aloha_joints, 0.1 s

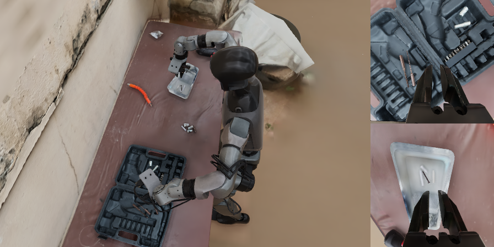R joints -67 -76 67 27 20 5 71, 281 -296 74, 2 17 -99, 98 -22 -1, 14. L joints -30 97 -40 7 -57 21 -44, 256 299 70, 35 -34 -88, -68 -73 2, 12. Camera 73 674 1119, 10 -55 -83, -98 -19 1
[-0.528, 1.692, -0.695, 0.127, -0.999, 0.364, -0.769, 0.15, -1.169, -1.332, 1.177, 0.472, 0.353, 0.082, 1.231, 0.17]

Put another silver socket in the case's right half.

[-0.577, 1.686, -0.697, -0.067, -0.954, 0.453, -0.714, 0.14, -1.169, -1.332, 1.177, 0.472, 0.353, 0.082, 1.231, 0.16]
